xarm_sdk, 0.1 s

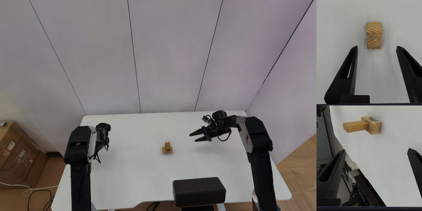R 434 -162 104, 6 85 -52, 8 -53 -85, 83. L 404 441 55, 9 64 -77, 99 -13 0, 53. Camera -57 80 892, 69 -5 -72, -6 -100 0
right.set_servo_cartesian([434.4, -162.1, 103.9, -121.7, -5.8, -0.6])
right.set_gripper_position(719)
left.set_servo_cartesian([403.7, 440.9, 54.5, 179.7, -40.1, 82.5])
left.set_gripper_position(463)

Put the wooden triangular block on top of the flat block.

right.set_servo_cartesian([434.4, -162.1, 103.9, -121.6, -5.8, -0.6])
right.set_gripper_position(726)
left.set_servo_cartesian([404.9, 454.2, 37.0, 180.6, -40.0, 82.9])
left.set_gripper_position(474)
